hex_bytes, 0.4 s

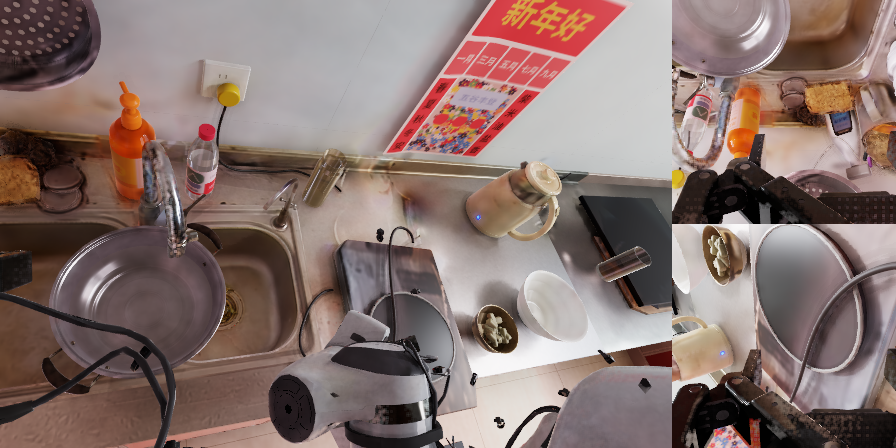R 349 669 182, 68 64 37, -63 76 -16, 88. L -214 426 153, -11 87 49, -97 0 -23, 88. Camera 828, 30 80 52, 94 -35 0

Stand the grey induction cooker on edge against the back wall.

C4D9D76BCCC56A7687000800800800800800800000
